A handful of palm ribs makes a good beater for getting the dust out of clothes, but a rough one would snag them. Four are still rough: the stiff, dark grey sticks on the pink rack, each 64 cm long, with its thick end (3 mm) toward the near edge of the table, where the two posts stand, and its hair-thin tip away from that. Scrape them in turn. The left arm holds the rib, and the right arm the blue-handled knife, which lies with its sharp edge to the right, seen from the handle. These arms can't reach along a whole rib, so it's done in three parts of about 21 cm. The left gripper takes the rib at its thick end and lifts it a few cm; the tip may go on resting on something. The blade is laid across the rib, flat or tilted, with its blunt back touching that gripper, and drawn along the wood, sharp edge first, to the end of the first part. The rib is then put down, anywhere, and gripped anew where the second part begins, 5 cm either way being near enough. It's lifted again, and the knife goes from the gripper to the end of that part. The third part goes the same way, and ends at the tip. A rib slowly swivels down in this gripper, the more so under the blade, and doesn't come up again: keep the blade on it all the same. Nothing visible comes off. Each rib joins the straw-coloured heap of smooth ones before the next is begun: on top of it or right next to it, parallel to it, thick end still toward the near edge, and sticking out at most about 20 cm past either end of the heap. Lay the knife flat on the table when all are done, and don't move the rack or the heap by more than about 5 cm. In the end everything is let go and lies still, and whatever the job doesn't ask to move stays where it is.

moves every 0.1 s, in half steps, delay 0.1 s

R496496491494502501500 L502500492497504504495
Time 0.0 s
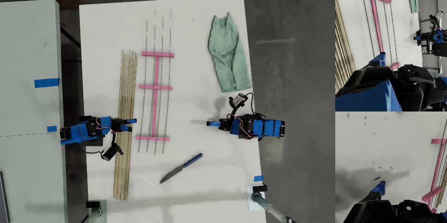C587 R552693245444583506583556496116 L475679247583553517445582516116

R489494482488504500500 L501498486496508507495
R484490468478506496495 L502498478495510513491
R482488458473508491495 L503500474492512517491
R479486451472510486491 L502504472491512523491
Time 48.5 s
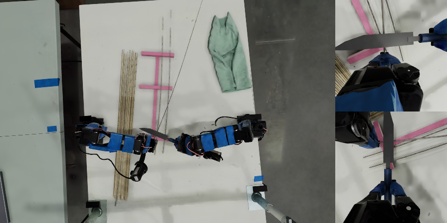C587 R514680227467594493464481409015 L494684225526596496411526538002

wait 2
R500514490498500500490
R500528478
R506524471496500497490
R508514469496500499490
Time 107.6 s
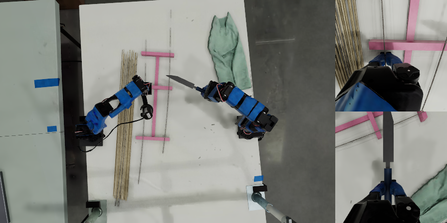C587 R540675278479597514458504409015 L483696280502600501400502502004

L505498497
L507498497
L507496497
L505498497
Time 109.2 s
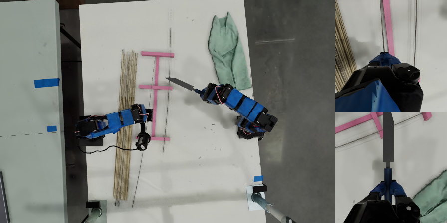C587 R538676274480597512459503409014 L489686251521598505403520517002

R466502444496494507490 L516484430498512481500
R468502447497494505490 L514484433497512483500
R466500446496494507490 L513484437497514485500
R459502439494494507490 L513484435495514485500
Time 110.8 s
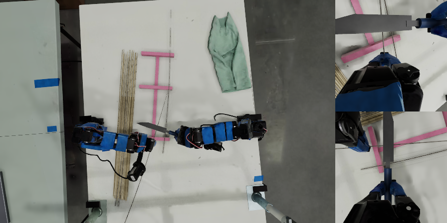C587 R513677234469595496471487405014 L494681226540591493413540529002

R504506480
R504504480498500498490
R506504481
R506502481498498500490
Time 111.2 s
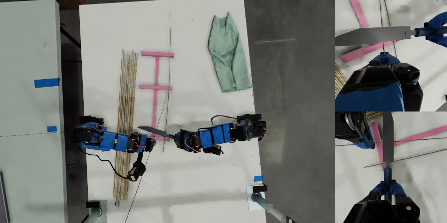C587 R514678231471596495471487405014 L494682226540591493413540529002

R508504483
R503498484
R500494490
R497494493
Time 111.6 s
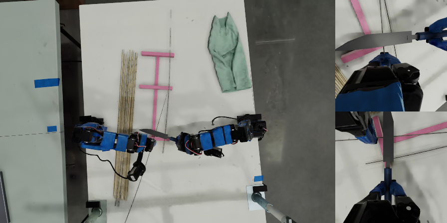C587 R515679229473596495471487405014 L494682226540591493413540529002

R497494495
R499496496
R499498496
R499496496
R498498498
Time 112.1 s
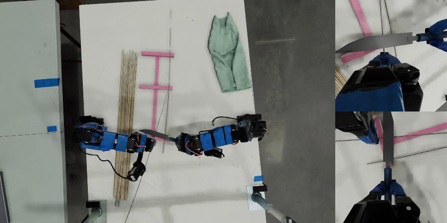C587 R515679228472596495472486405014 L494682226540591493413540529002

hold
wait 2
R498510489498502500490
R498524479
R504522472496500499490
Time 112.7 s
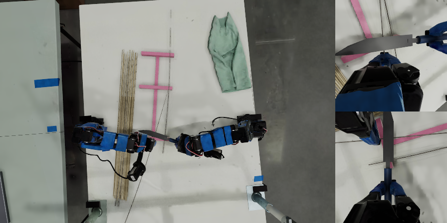C587 R514679227470595494471485406015 L494682226540591493413540529002

R508514469
R507506477498500500490
R505506487
R509504514
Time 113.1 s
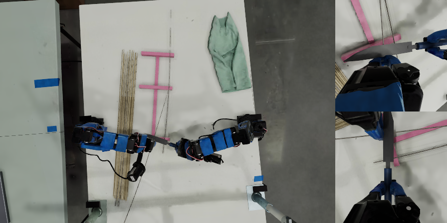C587 R515682223470595492469482406015 L494682225539592493413540530002

R515502538505498497490
R519502559507504495490
R520502571507508495490
R522504574505510495490
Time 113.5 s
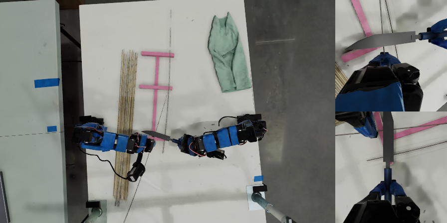C587 R518682229471595494470485406015 L494682225539592493413539530002

R520504571505510497490
R521506569505510497490
R521508569505512497490
R520508571505512497490
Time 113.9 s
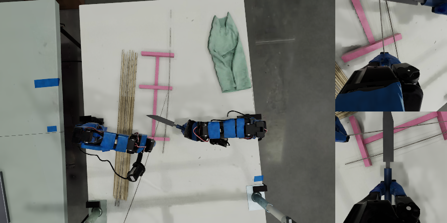C587 R522682242472596500464489408015 L493682225539592493413539530002

R520510571505512495490
R521510569505510495490
R521510569505510497490
R525512568505512497490
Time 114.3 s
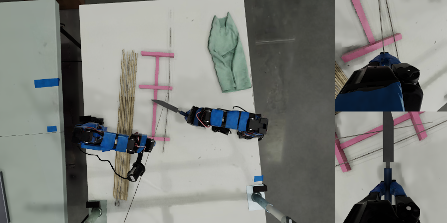C587 R525684256474596505457493410015 L493682225539592493413539530002

R527514567505512497490
R532512564505510495490
R534512562503510495490
R528490551503510495490
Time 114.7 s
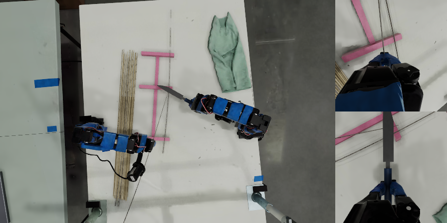C587 R531686269476597510451497413015 L493682225539592493413539530002

R518466540503506496490
R503464495498500500490 L485502515502498502500
R495476454496496501490 L470502535503492505500
R494484431494494501490 L456506548505488507500
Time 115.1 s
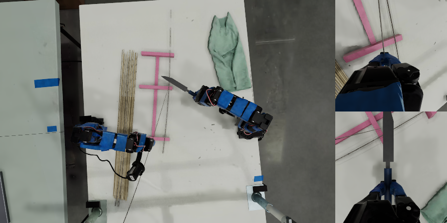C587 R533681273476596512449498414015 L492682227539592494412539528002

R492484427494492501490 L449508551504488509500
R494486438494494499490 L452510545504490509500
R492486437494494501490 L452510545504490509500
R489488433493494503490 L447512550506490509500
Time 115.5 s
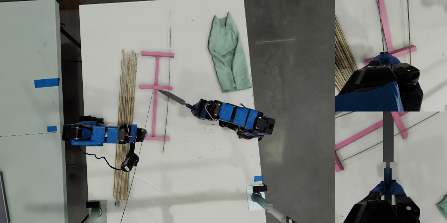C587 R531678259475596507452493412015 L484683236536593499409535521002

R488486436495492503490 L450512547504490509500
R492490441494494501490 L452518547504488509500
R492494439494494499490 L449522551506488511500
R494500448495494497490 L457520542504488509500
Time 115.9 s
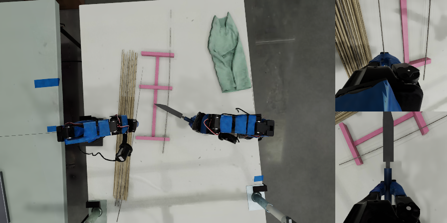C587 R528674244470595501457487411015 L473687247529595506405528515002

R495502462496496497490 L459526539504488509500
R499502467497496495490 L455538542504490511500
R498502477 L467528530503492507500
R502504492 L481526512501496504500
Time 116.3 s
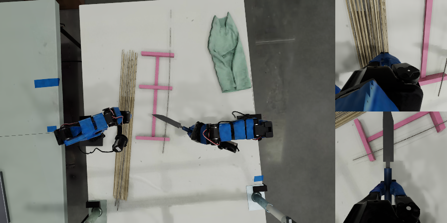C587 R527674238470595498459485410015 L466692254523597510403522509002

R502504498 L489532506499500504500
R502504500 L485524501499500506514
R502504500 L484512499498500508510
R502504500 L500482492498502502508
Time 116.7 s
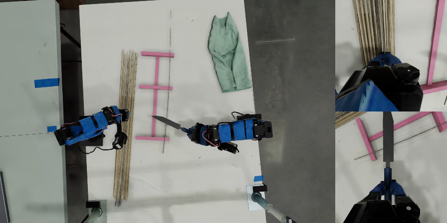C587 R526674237470595497459485410015 L464696256523597511403522507008

R502504500 L511462484
L535464466495504495500
L549478451493506496500
L541490449491510502500
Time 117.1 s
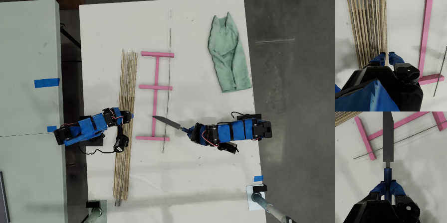C587 R527674237471596497459485410015 L469690252526596509403525505012

L539500449493510505500
L545504448493508503500
L550504445493508503500
L534504462496506501500
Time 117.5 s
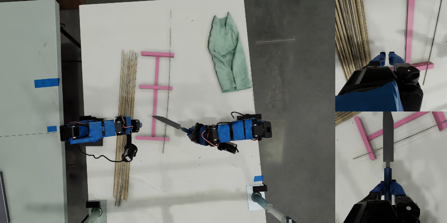C587 R527674237472596498459486410015 L478689242525597502403525507012

L533508460495506503505
L541506449495504505505
L549506441495506505500
L526508462497506505500
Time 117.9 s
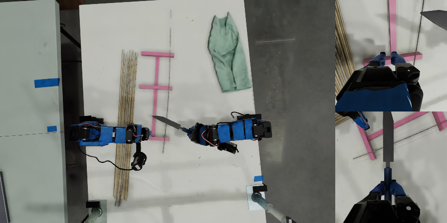C587 R527674237472596498459486410015 L487689234527596499404527507016

L524510464499506506500
L533508458499502506500
L534508454499504506500
L524510462499504506500
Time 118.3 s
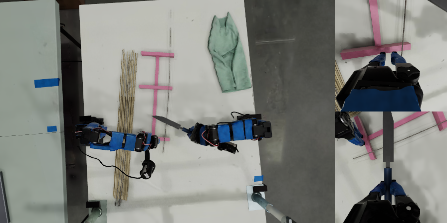C587 R527674237472596498459486410015 L495689226527596496404527508017

L511510478501504506500
L508508481501504506500
L512506480
L510506480
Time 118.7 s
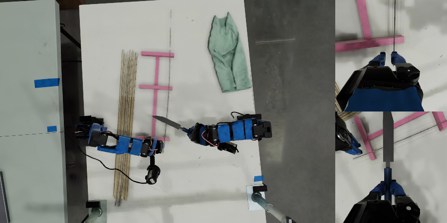C587 R527674237472596498459486410015 L499689222526596495404526509017

L508508483
L505506485
L505506487
L505506487
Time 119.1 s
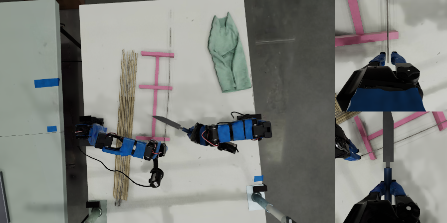C587 R527674237472596497459486410015 L502689219526596494404526509017

L505506485499502504500
L500506488
L497506493
L495506495
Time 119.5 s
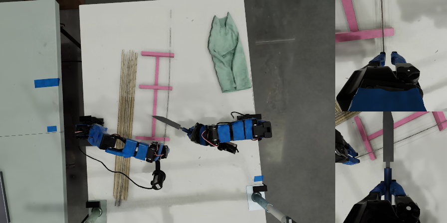C587 R527674237472596497459486410015 L504689218526596494404527509017

L493506496
L493504496
L495504497
L496504497
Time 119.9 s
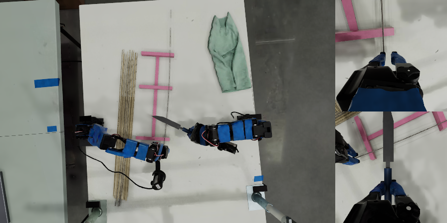C587 R527674237472596497459486410015 L504689218526596494404526509017

L496504497
hold
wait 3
L500510500
L502524500
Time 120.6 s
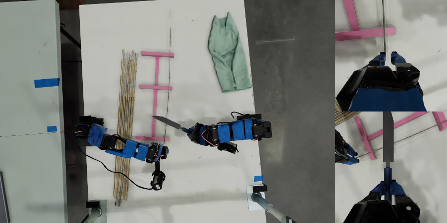C587 R527674237472596497459486410014 L503690217524597494404524510017

L502528500
L500526500
L504518503500500500495
L509506506500500500495
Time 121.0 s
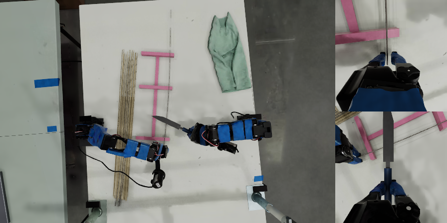C587 R527674237472596497459486410015 L503695217523597494403524510016

L513500505500500498493
L514500503500500498495
L506502501500500500495
L502502502500500502495
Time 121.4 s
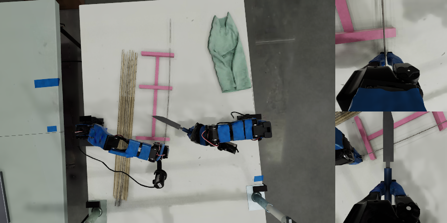C587 R527674237472596497459486410015 L505695217525597494404525510007

L501500504500500500495
L501500504
L504500503
L501500504
